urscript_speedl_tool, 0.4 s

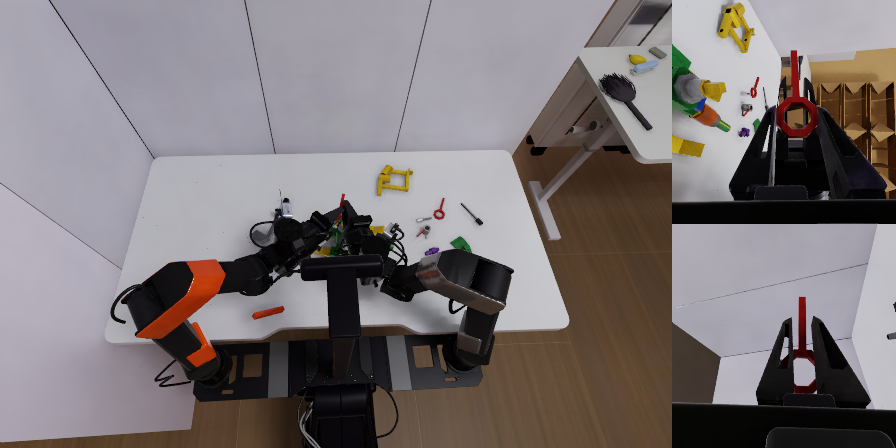R 29 727 459, -29 0 96, -25 97 -8, 16. L 12 721 429, 63 22 74, 24 -97 8, 32. Camera 921, 1 87 49, 100 -1 0

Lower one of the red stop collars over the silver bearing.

speedl(in_tool([0.001, 0.004, -0.024, -0.01, 0.00, -0.01]), a=5) # right
rq_move(210) # right
speedl(in_tool([-0.002, -0.003, 0.002, 0.01, 0.00, 0.00]), a=5) # left
rq_move(254) # left
